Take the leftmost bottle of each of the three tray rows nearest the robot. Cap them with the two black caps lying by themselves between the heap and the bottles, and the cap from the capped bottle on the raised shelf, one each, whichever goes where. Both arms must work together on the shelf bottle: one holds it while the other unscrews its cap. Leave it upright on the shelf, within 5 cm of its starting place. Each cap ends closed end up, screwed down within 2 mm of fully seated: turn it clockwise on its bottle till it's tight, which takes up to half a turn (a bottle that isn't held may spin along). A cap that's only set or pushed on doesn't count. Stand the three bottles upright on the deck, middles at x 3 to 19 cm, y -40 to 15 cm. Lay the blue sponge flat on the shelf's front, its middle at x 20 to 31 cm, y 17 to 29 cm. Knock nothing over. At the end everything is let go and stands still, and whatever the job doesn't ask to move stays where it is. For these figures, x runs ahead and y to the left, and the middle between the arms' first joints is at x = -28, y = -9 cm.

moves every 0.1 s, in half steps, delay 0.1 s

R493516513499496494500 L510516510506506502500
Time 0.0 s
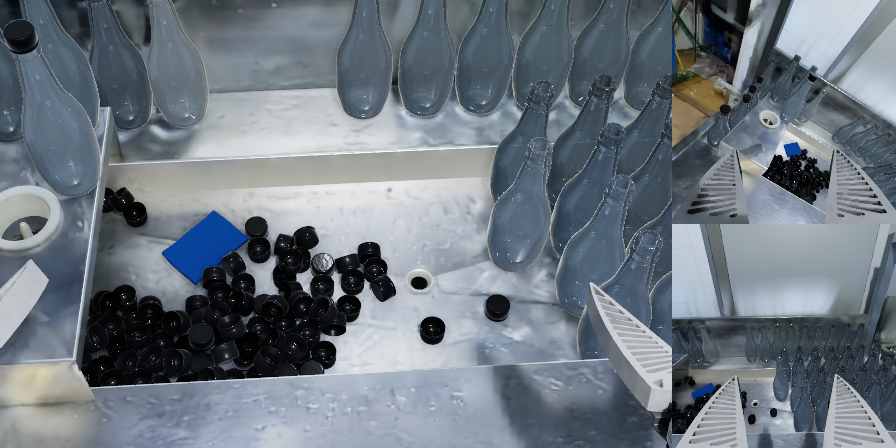C554 R562651346494533594600500506119e610606194 L430652340495557582583458535119e382591204

R488532526497492488500 L522532521511512505500
R479564549494486474470 L535560540519518509500
R468586568495480466471 L548578560527524510500e494572552
R462594586495474459462e543578648 L550588578525524513500e494590587
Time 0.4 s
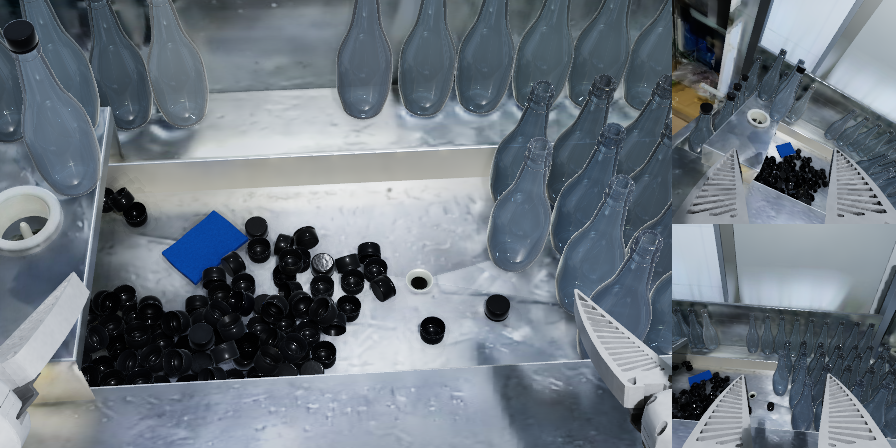C554 R558664353491539592598486516086e614614208 L439665346504547588589458519119e382600211

R464594597495472456478 L544584596521520518500
R471592605492468457477 L536566617515512523500
R491540577497482473489 L512520593511504515500
R492540576496480475495 L513518598507502515500
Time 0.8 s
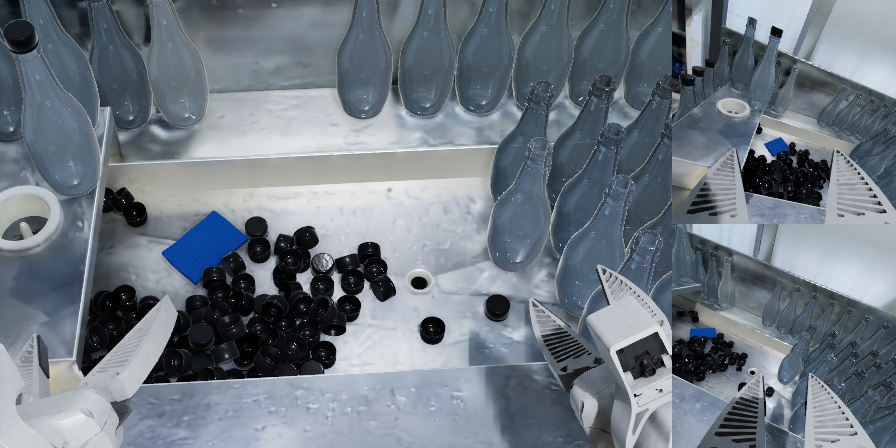C554 R551683366485547587588466534053e620625232 L447682359508542590594466508119e383617226

R478586578481466469500 L530564601496502519500
R491592605477458461500 L533572625495502524500
R498572615476456458500 L533562635496502522500
R499566610476456455500 L534568631493500520500
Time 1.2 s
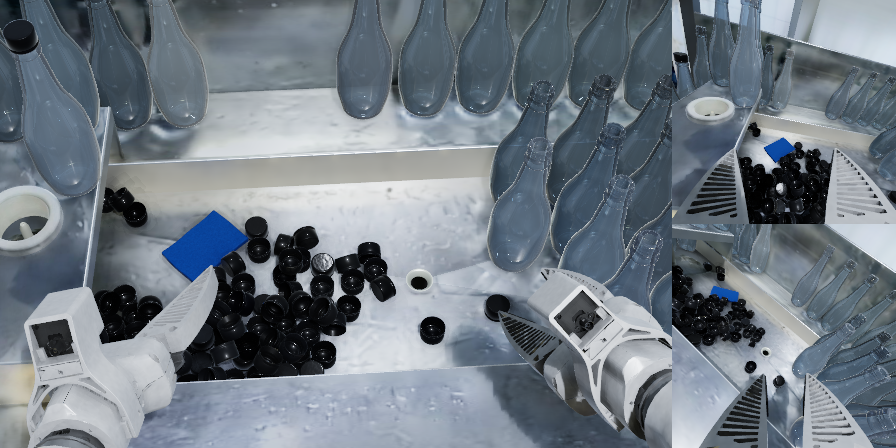C554 R545708378476569569562457565050e618629258 L455700380503548588598482506119e393635245

R500550599474456454500 L524572626484496518500
R504512577485472469500 L510538581489496509500
R505502575483470465500 L510536581484496508500
R503536547467452456500 L501578587464490509500
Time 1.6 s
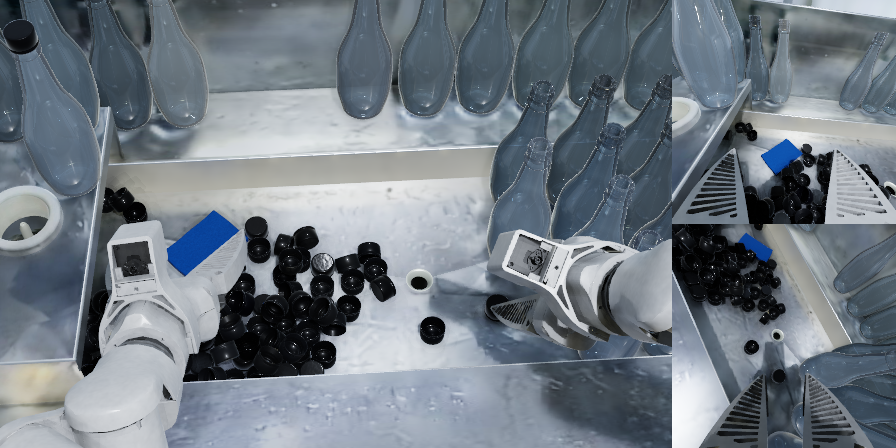C554 R546721387481586548529458586050e608629284 L457714397496557582599493510119e408642267

R500526557462444453500 L494586607451486506500e606484664
R498506570465444463500 L496560598457486501500e600462652
R487506559464446471500 L508548575464490499500
R487506545473458483500 L508524547478494499500
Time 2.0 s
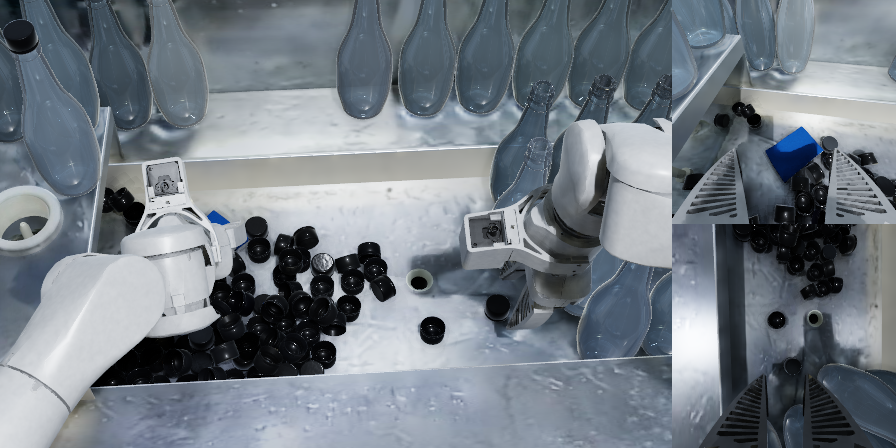C554 R548731392496599515485485598050e593624306 L454731414487579559598501521119e422638290

R484508528478468489500 L508502530491498499500
R490502517489482495500 L509500511
R489496509498494499500 L506502502
R498496503 L506502499
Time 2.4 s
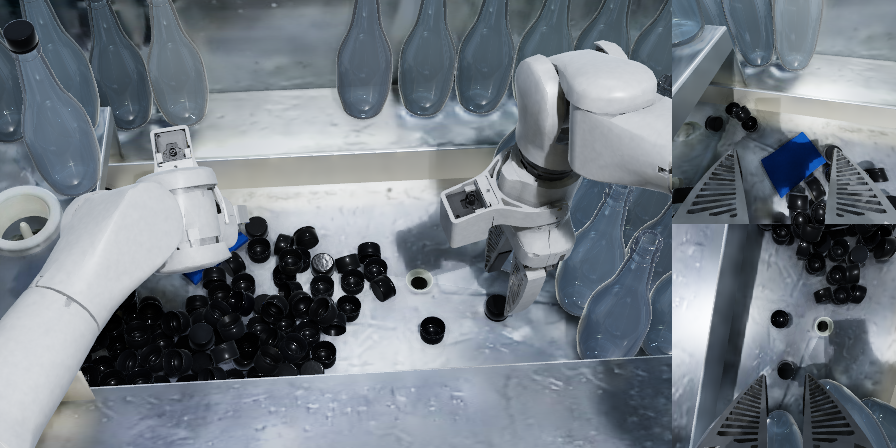C554 R546732396498600505471495595050e578621316 L454731418486582556598501522119e428633299

L506502499
L504502498
L504500498
L504500498
hold
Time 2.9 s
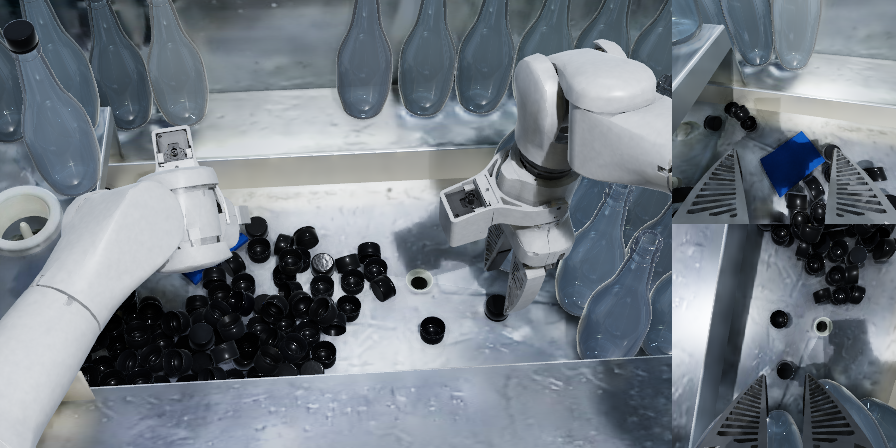C554 R546732396499600505471495595050e578621316 L455732417487582556598501521119e428632300

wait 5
L496510502
L491518506
L484528508
L482532511
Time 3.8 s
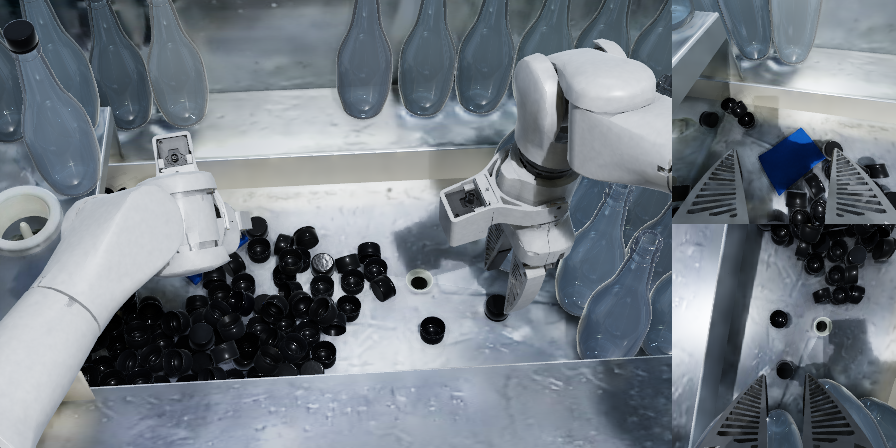C554 R546732396499600505471495595050e578621316 L454736417488582555598501521119e429632300

L489532509
L493526507
Re504486508 L500514507
Re504486508 L504506508
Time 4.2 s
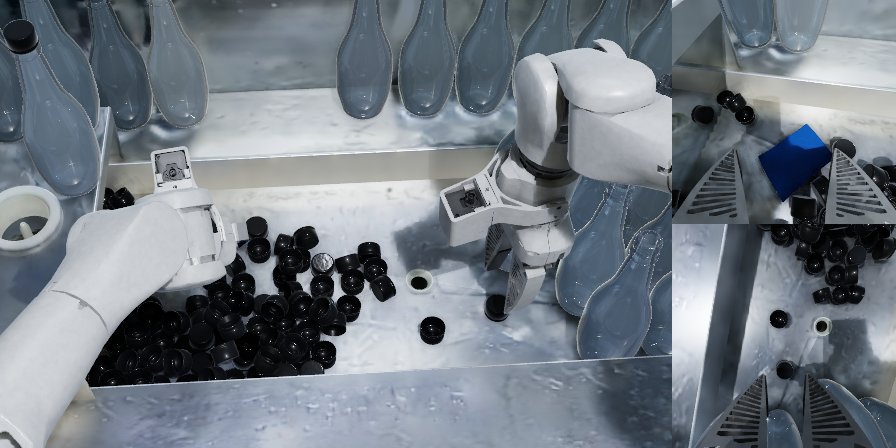C554 R547732395500600504470496595050e578621316 L453742418487582555598501521119e432630303

R496494509 L513500509
R496500499 L517498510
R502506494 L516496509
R501506496 L513494507
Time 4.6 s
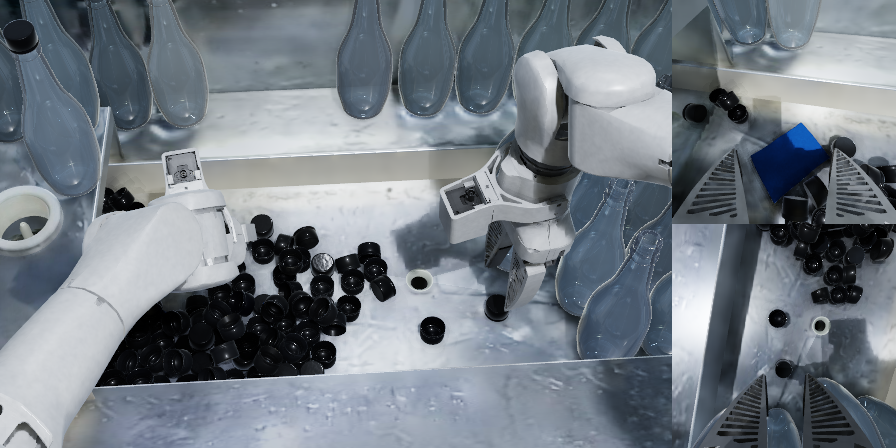C554 R546731396499600505470495595050e579620317 L457742419487582555598501521119e434630304

L507496500
L502498494
Re503486507 L499500492
Re503486507 L494502491
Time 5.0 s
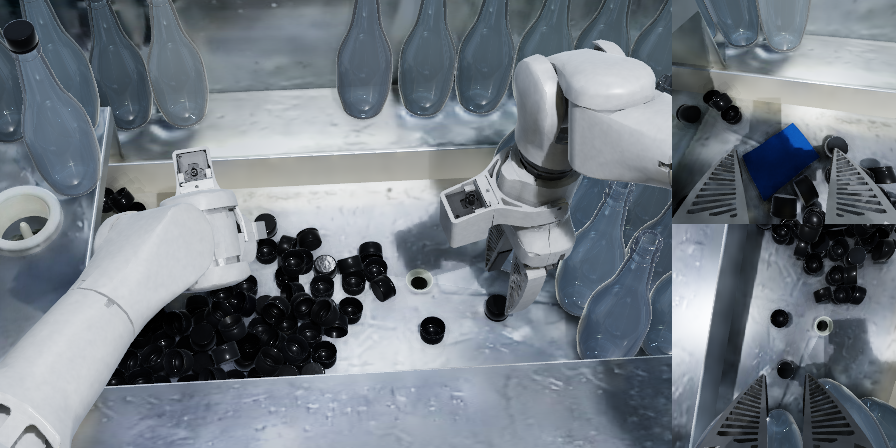C554 R546733395499600504470496595050e578620317 L459741418488582556598500521119e435630303

R502504511 L495504496
R503522502500502500500 L494506501
R504546495500504500500 L491510506
R501556496 L495508511
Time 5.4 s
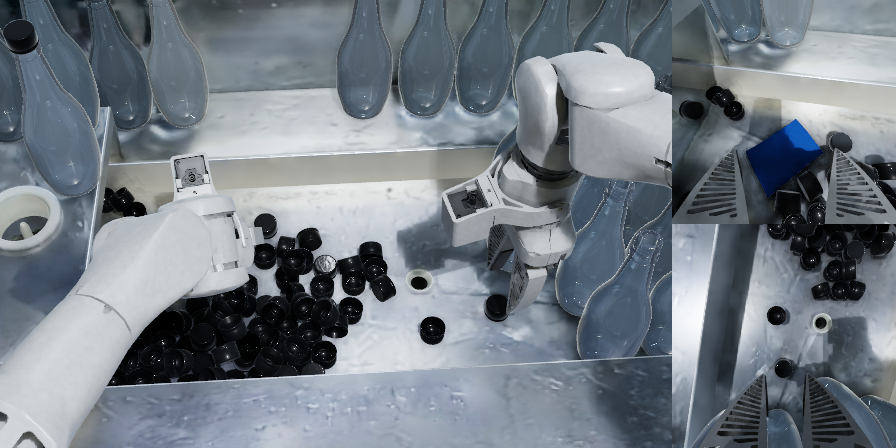C554 R548735397499600506473494596050e576620317 L458743418488582555598501521119e435630303

R500552493 L495504511
R497544493 L494504508
R500500500 L500500500500500500500
R500500500 L500500500
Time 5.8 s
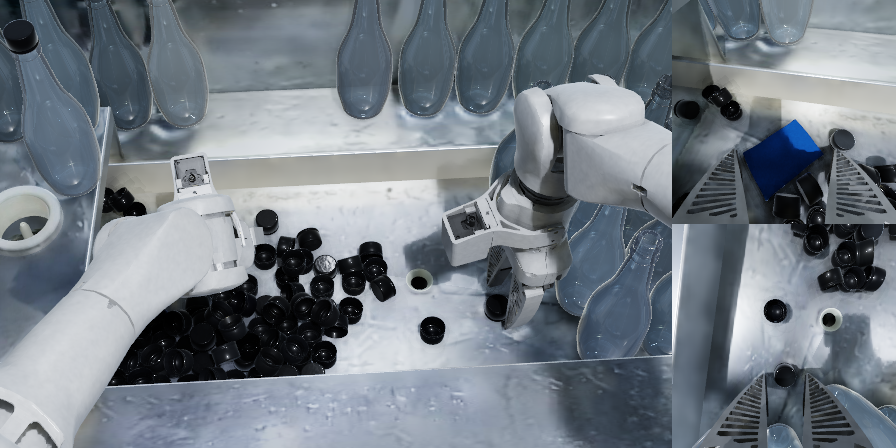C554 R547742396499600505473495596050e570624316 L458743419488582556598500521119e436629304

R503502502 L500506497
R501506498 L492508497
L496500502
L496500502
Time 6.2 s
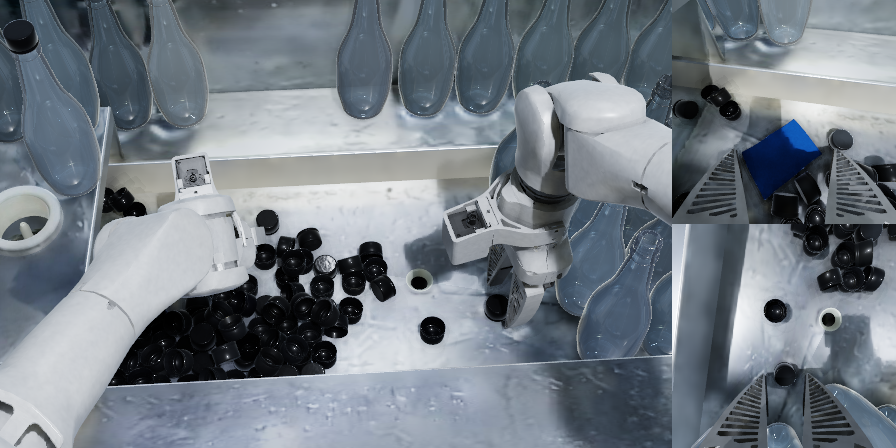C554 R548742397499600505473495596050e570624316 L458743418488582556598500521119e435630304

R498504499 L495500504
R498506499 L495500504
R497508498 L492498504500500503495
R494510498 L493496507500498503495
R494512495 L494498508
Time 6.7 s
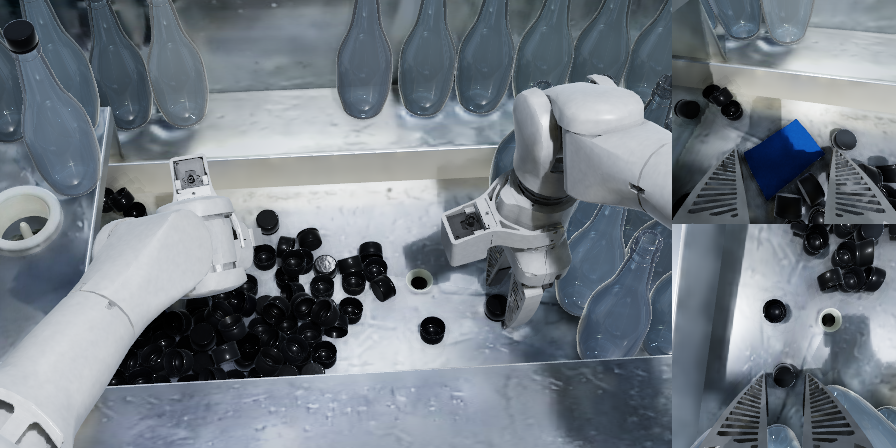C554 R548743397499600506473494596050e569624316 L457744418487582555598501521114e436629305

R494512495 L494498508
R498508496 L495498506
R500500500 L500500500
R500500500 L500500500
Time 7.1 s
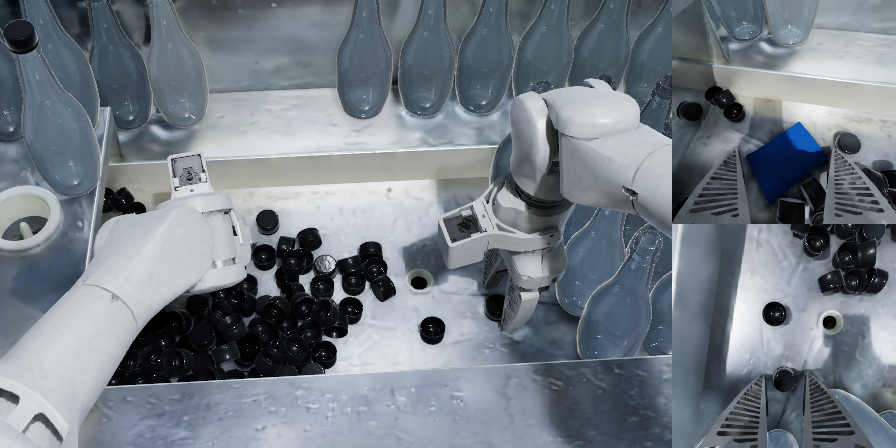C554 R547744397499600506473494596051e568625316 L457744419487582555598501522114e437628306

R504492501
R504492501
R504494501e509496501
R503498502
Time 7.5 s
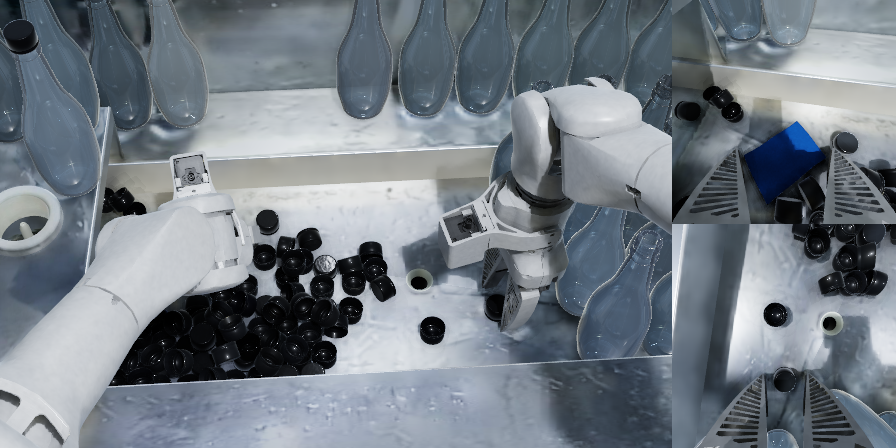C554 R547743397498600506473494596051e568624316 L457744419487582556598501522114e437628305

R503498502
R503498502
hold
hold
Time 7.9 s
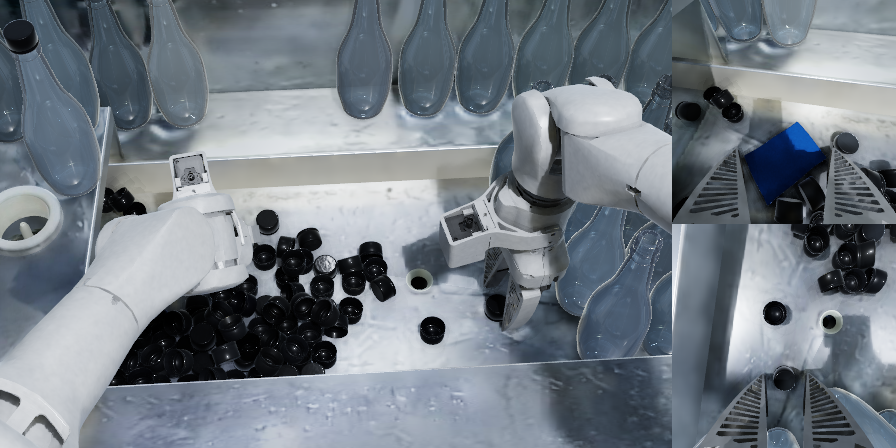C554 R547743397499600506473494596051e568624316 L457744419487582556598501522114e437628305

hold
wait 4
L499500502
L498498503
L499496504
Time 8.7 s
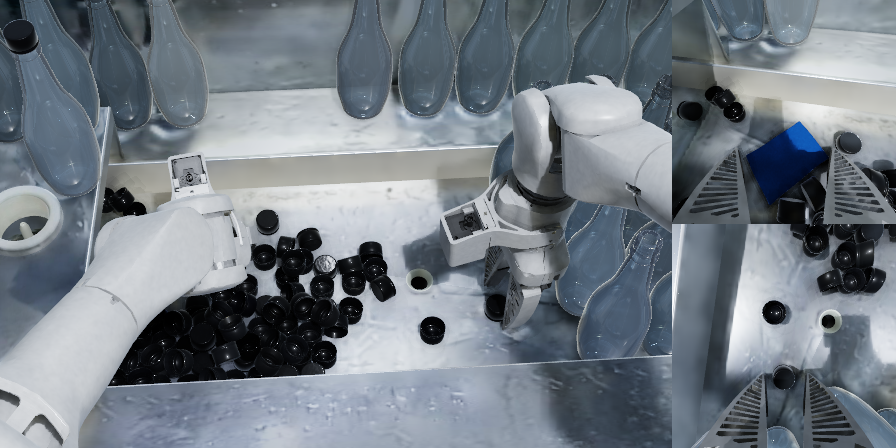C554 R547743397499600506473494596051e568624316 L456744419486582555598501522114e437628306

L501496506
hold
hold
L504500501
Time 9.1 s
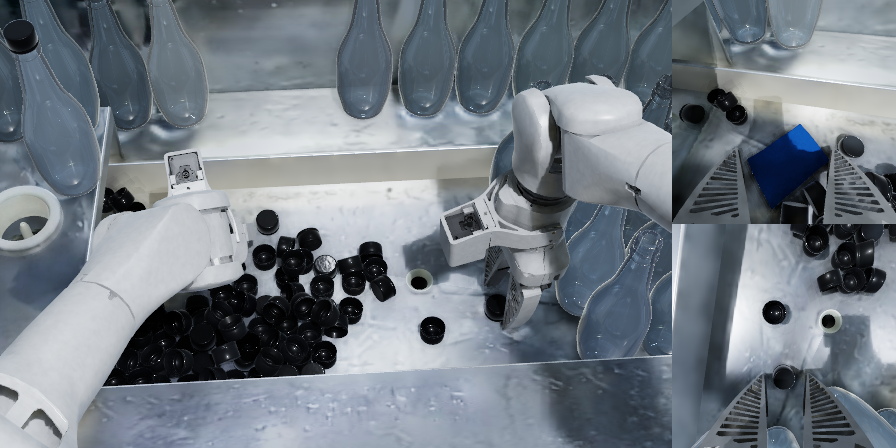C554 R547743397499600506473494596051e568624316 L455744420486582555597501522114e437628306

L504500501
R500500500500500500495 L504500501500500500495
R500500500500500500495 L503500500500500500495
R500500500500500500494 L502500501500500500494
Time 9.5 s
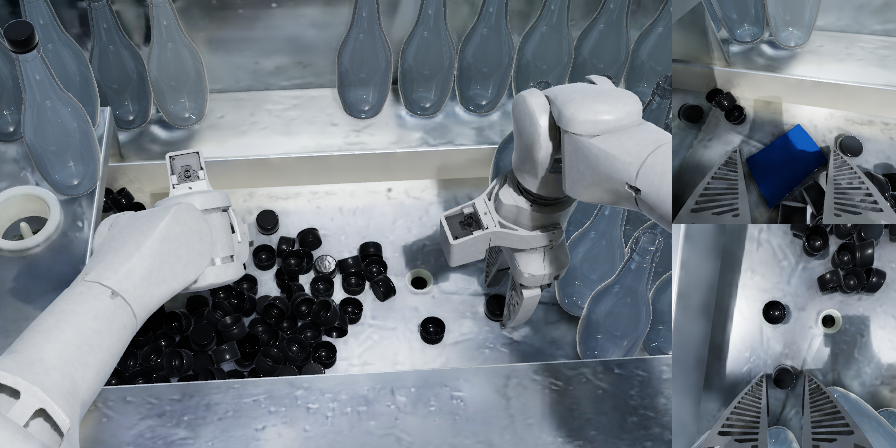C554 R547743397499600506473494596045e568624316 L456744420486582555598501522109e437627306

R500500500500500500494 L500500500500500500494
R500500500500500500494 L500500500500500500494
R500500500500500500494 L500500500500500500494
R500500500500500500494 L500500500500500500495
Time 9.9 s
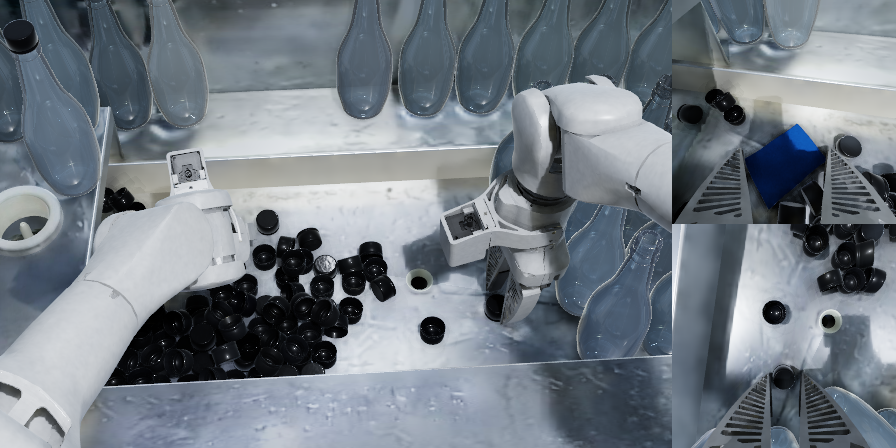C554 R547743397499600506473494596035e568624316 L456743420486582556598501522105e437627306

R500500500500500500494 L498500499500500500495
R500500500500500500494 L498500499500500500507
R500500500500500500494
R500500500500500500494
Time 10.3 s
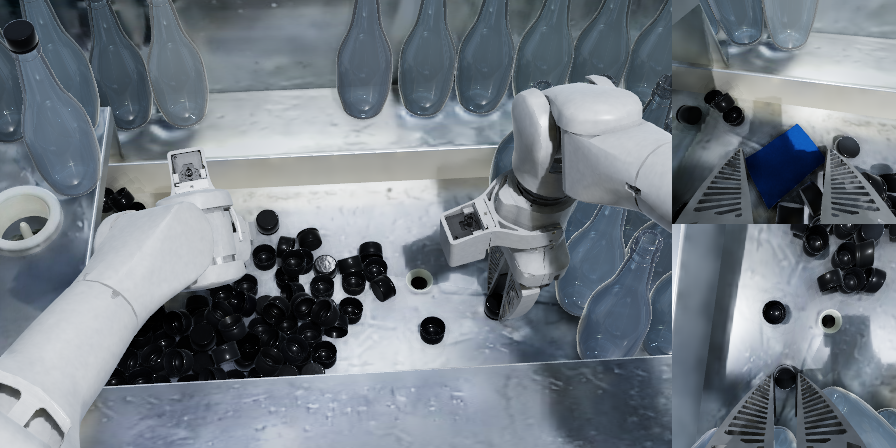C554 R547743397499600506473494596027e568624316 L457743420487582556598501522104e437627306

R500500500500500500495
R500500500500500500495
R500498500500500500507
R500496500 L500498500
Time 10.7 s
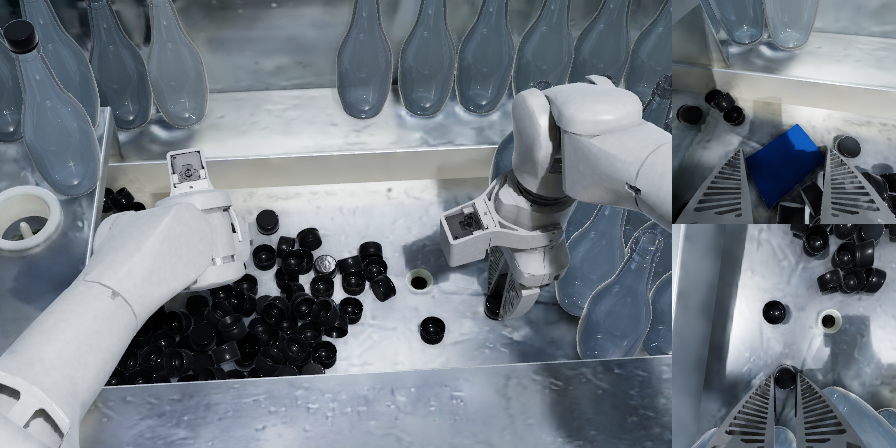C554 R547743397499600506473494596027e569624316 L456743420487582556598501522104e436628306

R500480500 L500482500
R501464498 L501466498
R503448502 L503450500
R505440504 L502438497
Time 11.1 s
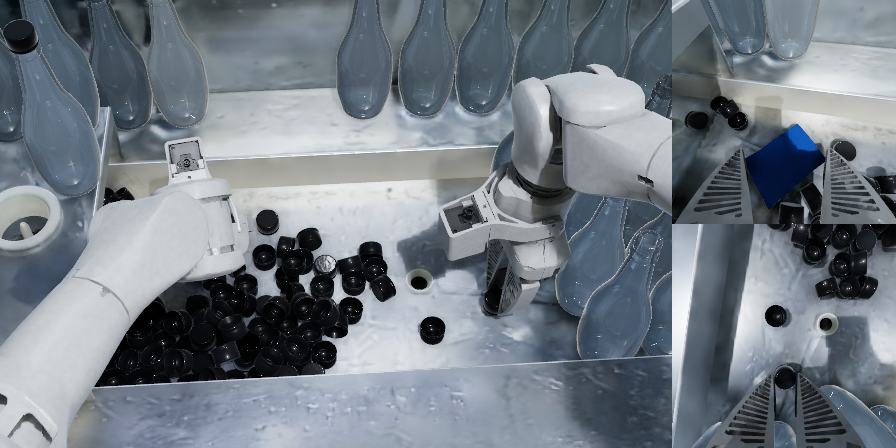C554 R547737397499600505472495596027e574621317 L456737420486582556598501522104e433629304

R505454504 L503446500
R503474502 L504462498
R500488500 L502482497
R498496499 L503496500
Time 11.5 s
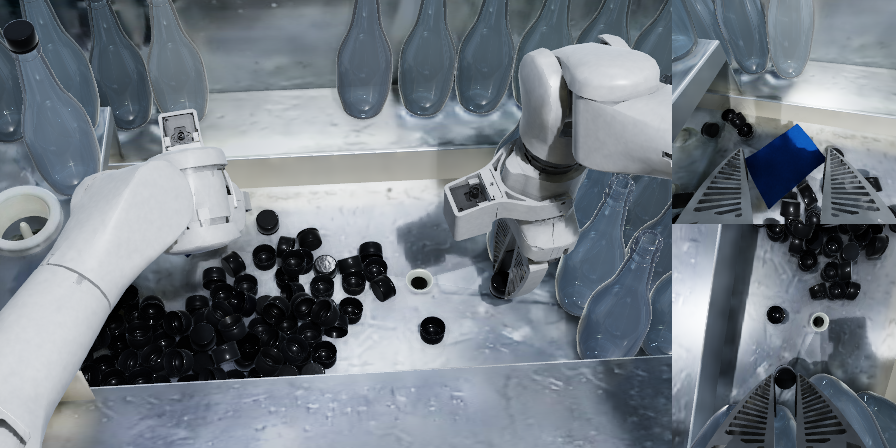C554 R548730397499600506472494596027e579618318 L456728420486582556598501522104e430630302

hold
hold
hold
hold
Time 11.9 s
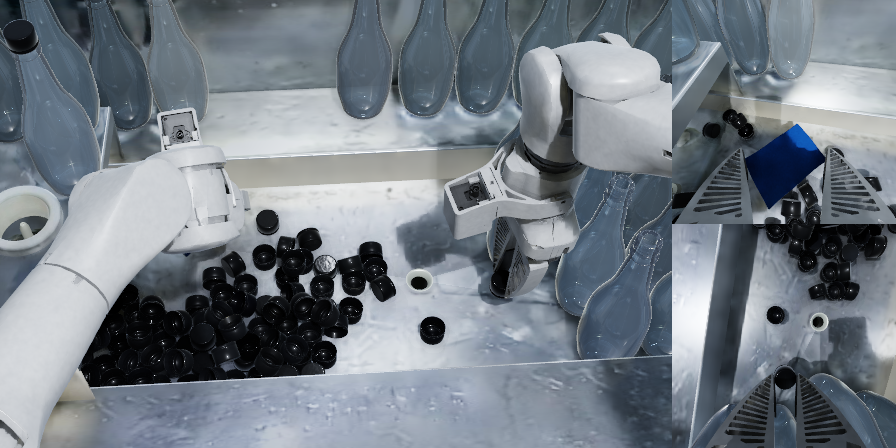C554 R547730397499600506472494596027e580617317 L456728420486582556598502522104e428631301

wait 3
R488484499504490501500 L502482487506506499500
R478466499509480501500 L503464475510510500500
R465434507517460500500 L497442446519518501500
R455412514524446500500 L497422426526524502500
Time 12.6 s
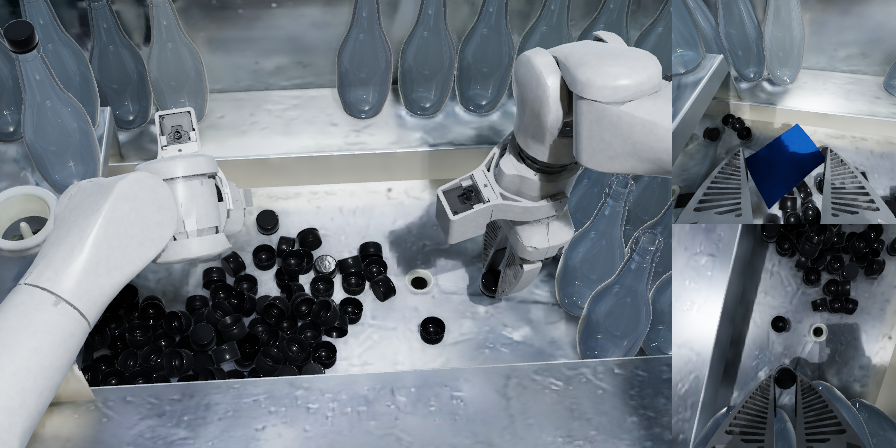C554 R543726396497600509463491592027e585615317 L458722418490578561599499517104e423634294

R445392522529434501500 L479418403528528503500
R447384526531428498500 L466422391528528503500
R457396525527438497500 L441436388520520502500e393478351
R464412523522450496500 L420452385512514504500e406456357
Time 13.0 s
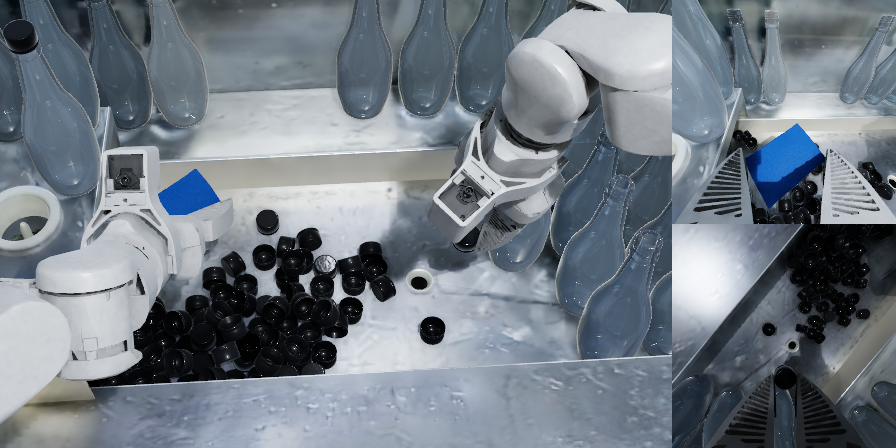C554 R532703400489596526424475559027e597604316 L452700399504563578600497497104e400636267

R478446516514468498500 L405474389493504507500
R489472509507482500500 L400488393475494507500
R498490506504492501500 L396496412466488505500
R499496504 L398506423462486505500
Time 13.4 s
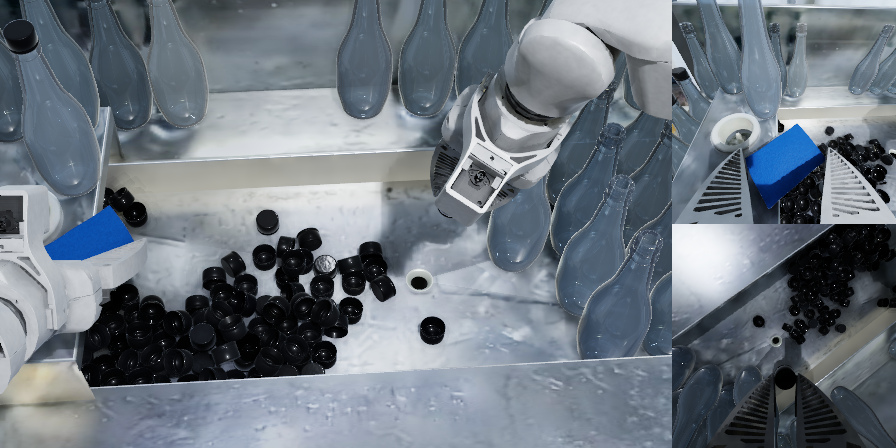C554 R529696402485594531416472546027e600600315 L432695380501572570600498501104e387627251

L418518450469488505500
L440526474480492503500
L469530488492496501500
L485530497e494488501
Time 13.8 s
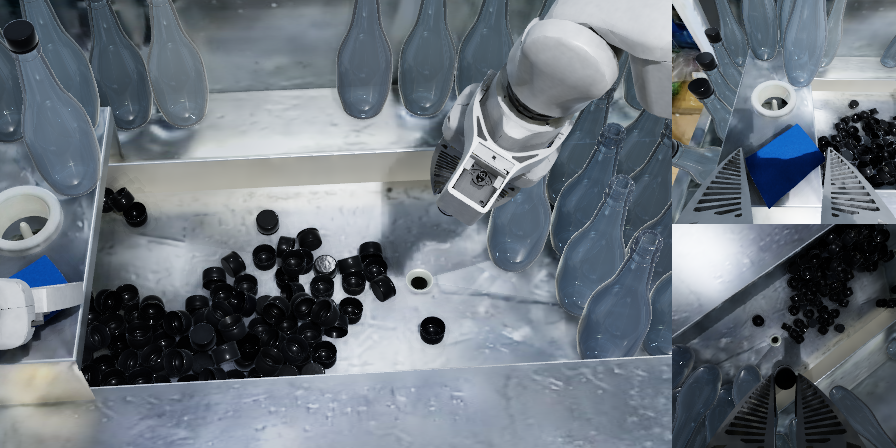C554 R529696402485594531416472545027e600600315 L420700372496582557600500507104e385623252

L494522498e493486503
L489508502
L492502501500498503516
L494500501500498503516
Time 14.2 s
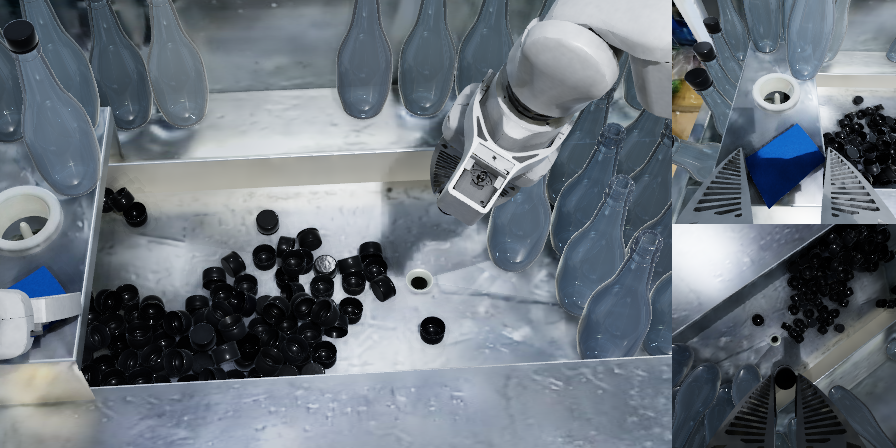C554 R529696402485594531415472545027e600600315 L420703372496582557600500507107e384622252

L493498503502498501510
L498498503
hold
hold
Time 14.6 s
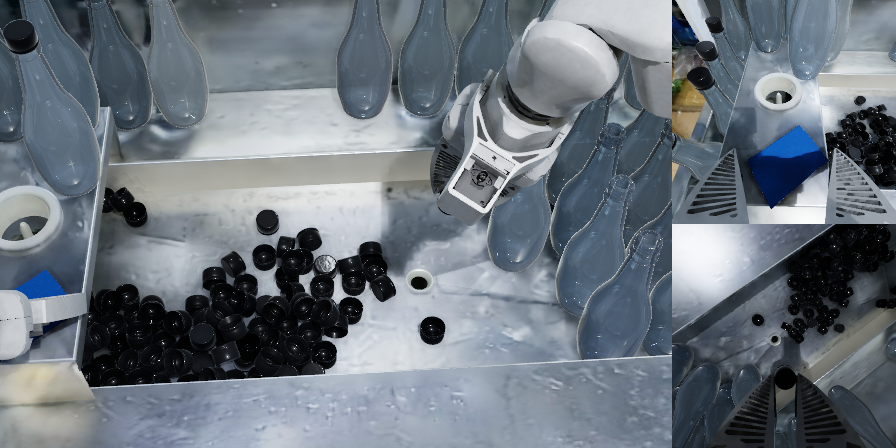C554 R529696402485594531415472545027e600600315 L419703372495582557600500508119e384622252

hold
L500494500
L500490500
L507474497500502500500
L516462495503504500500e486472499
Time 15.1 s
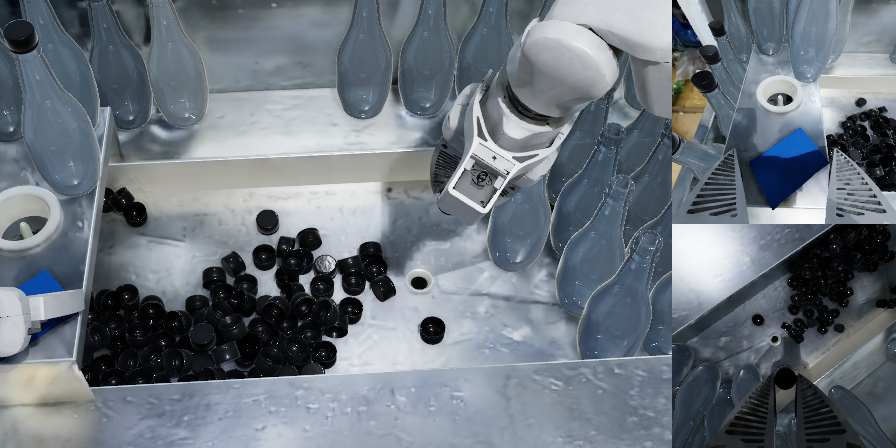C554 R529696402485594531415472545027e600600315 L419701372495582558600501508119e384622251

L547460497513512499495e486476485
L573468498520518500495
L613494498527528497494
L638510501534532495494
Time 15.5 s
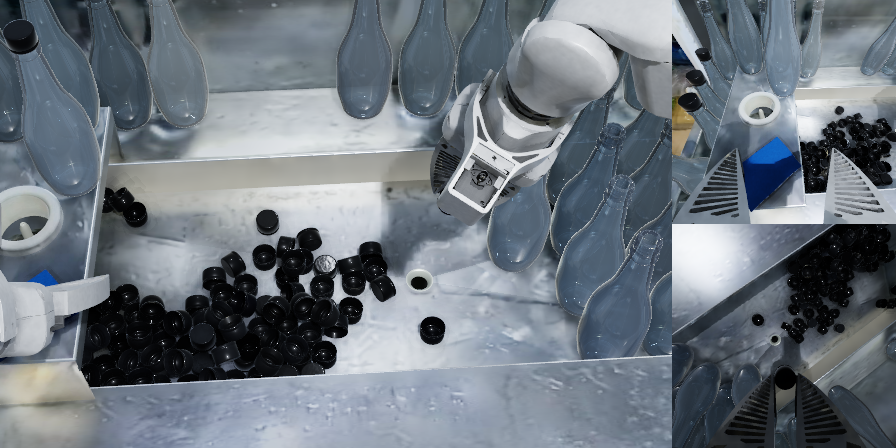C554 R529696402485594531415472545027e600600315 L430694373501574567600501498113e383620248

L654520496534534490494
L653518500534534487494
L646516503533534485494
L640514508533532482494
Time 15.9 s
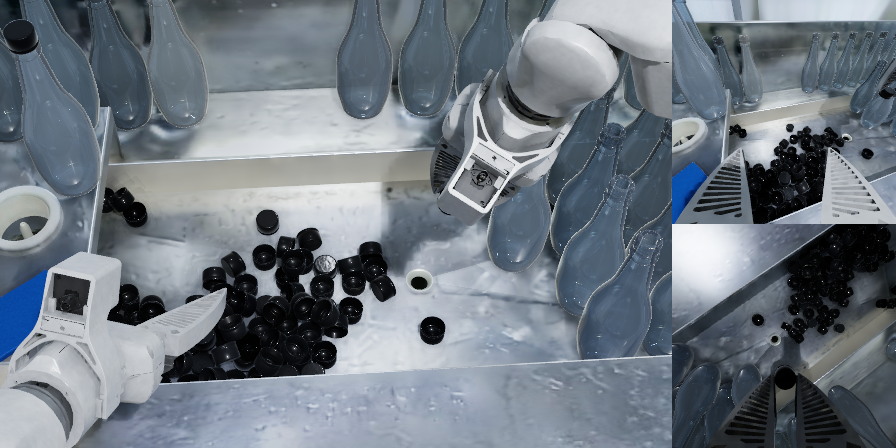C554 R529696402485594531415472545027e600600315 L465697374527551581595498469102e388628243

L639512509529530484494
L637504515525526486494
L639496517518520489494
L639492517513518492494
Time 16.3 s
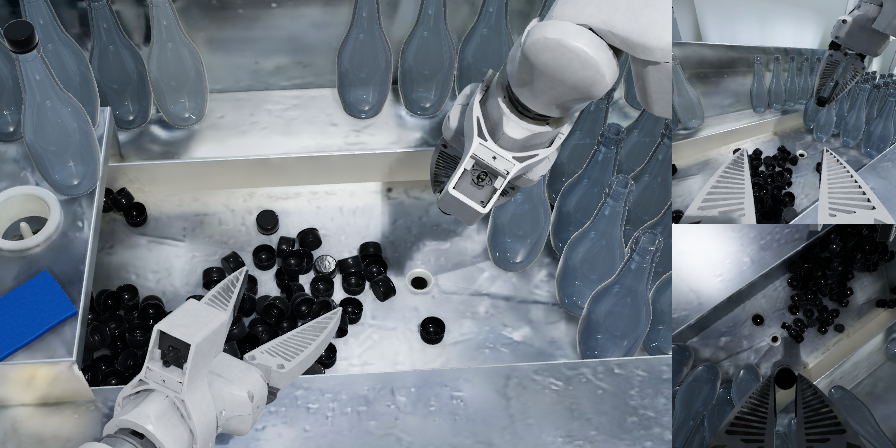C554 R529696402485594531415472545027e600600315 L491700374546536581588496452094e396638246

L643490515510516493494
L644492516509514494494
L648492514509516494494
L645490514509516494494
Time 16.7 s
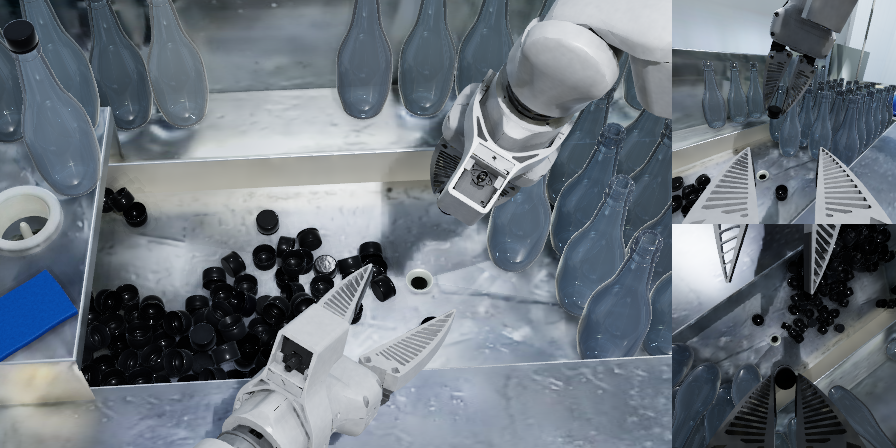C554 R529696402485594531415472545027e600600315 L525700374559528576580496440082e412648257

L647490513509516494494e592530550
L649490512509516494494e600524550
L642494509507514493494
L632492509507512493494
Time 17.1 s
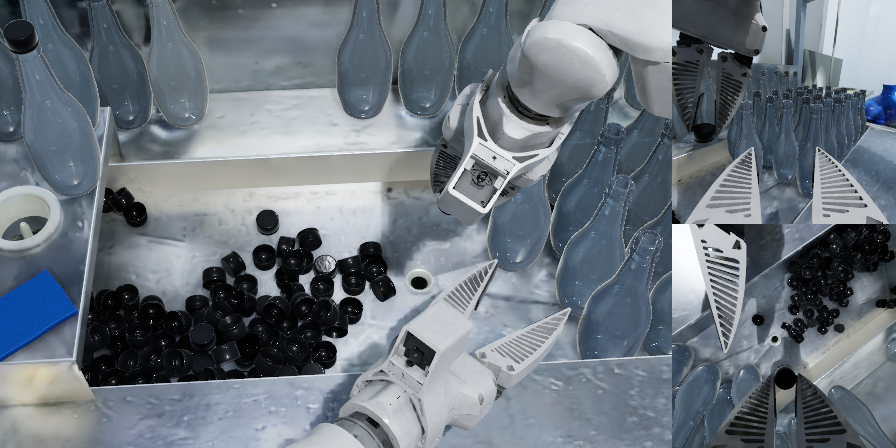C554 R529696402485594531415472545027e600600315 L554700375568521570572498431073e429653266

L597492509505510496494
L570492506502508497494
L533496506501504498494
L512498504501500498494
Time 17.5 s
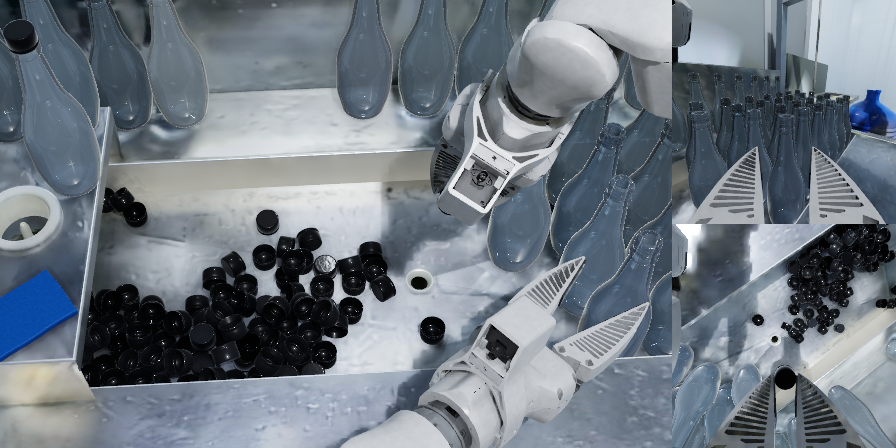C554 R529696402485594531415472545027e600600315 L569699376572518567569497427063e440653273

L502500501502500501495
hold
hold
L496504502
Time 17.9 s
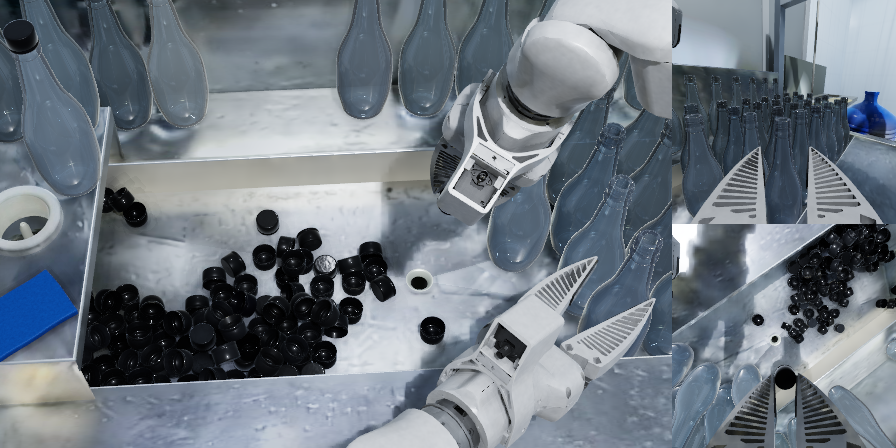C554 R529696402485594531415472545027e600600315 L569699376572517567568498427058e441653273

L497504500
hold
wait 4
R500500500500500500490 L510502510501498498500
L519504519
